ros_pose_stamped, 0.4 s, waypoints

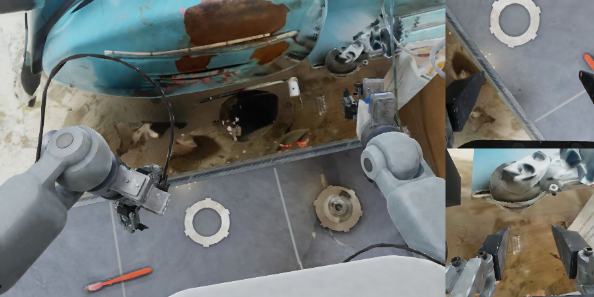R 537 -348 133, 74 -13 -66, -11 -99 8, 44. L 328 130 184, -9 -27 -96, -85 53 -7, 89. Camera 100 29 1191, 31 -5 -95, -15 -99 0
right_pose: {position: {x: 0.5368, y: -0.3482, z: 0.1326}, orientation: {x: 0.910, y: -0.032, z: 0.409, w: 0.059}}
right_gripper: {position: 0.0436}
left_pose: {position: {x: 0.3277, y: 0.1297, z: 0.1838}, orientation: {x: 0.476, y: -0.867, z: 0.098, w: 0.105}}
left_gripper: {position: 0.0892}

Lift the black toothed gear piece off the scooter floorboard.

right_pose: {position: {x: 0.5811, y: -0.3617, z: 0.1453}, orientation: {x: 0.898, y: -0.056, z: 0.430, w: 0.071}}
right_gripper: {position: 0.0492}
left_pose: {position: {x: 0.3271, y: 0.1288, z: 0.1847}, orientation: {x: 0.478, y: -0.866, z: 0.099, w: 0.106}}
left_gripper: {position: 0.0896}
